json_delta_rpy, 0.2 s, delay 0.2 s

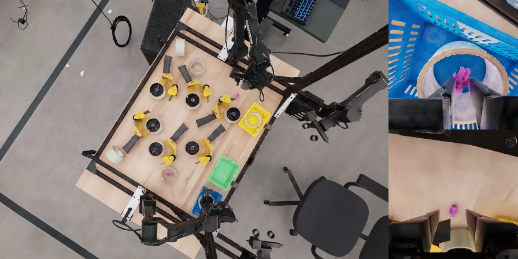R -121 -328 55, -3 32 -95, -99 -12 -1, 41. L -272 313 33, 1 0 -100, -48 87 0, 12. Camera -53 80 1090, 4 -7 -100, -86 -51 0

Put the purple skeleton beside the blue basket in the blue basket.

{"right": {"position": {"x": -0.2, "y": -0.4, "z": 0.0}, "rotation": {"roll": -0.1, "pitch": 0.0, "yaw": 0.1}}, "left": {"position": {"x": 0.5, "y": 0.0, "z": -1.5}, "grip": 0.00}}
